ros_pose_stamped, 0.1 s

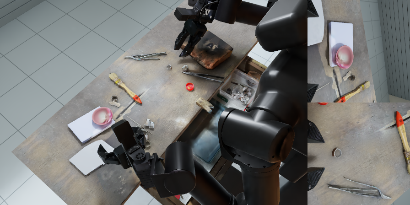R 474 -165 83, 20 40 -89, 90 -44 1, 42. L 373 337 145, 78 -22 -58, -26 -96 1, 103. Camera -15 588 1026, 36 -42 -83, -76 -65 0
right_pose: {position: {x: 0.4744, y: -0.1650, z: 0.0834}, orientation: {x: -0.825, y: -0.516, z: -0.198, w: 0.120}}
right_gripper: {position: 0.0424}
left_pose: {position: {x: 0.3730, y: 0.3371, z: 0.1450}, orientation: {x: 0.883, y: -0.115, z: 0.451, w: 0.067}}
left_gripper: {position: 0.1030}

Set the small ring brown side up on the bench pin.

right_pose: {position: {x: 0.4776, y: -0.1590, z: 0.0816}, orientation: {x: -0.819, y: -0.527, z: -0.192, w: 0.122}}
right_gripper: {position: 0.0423}
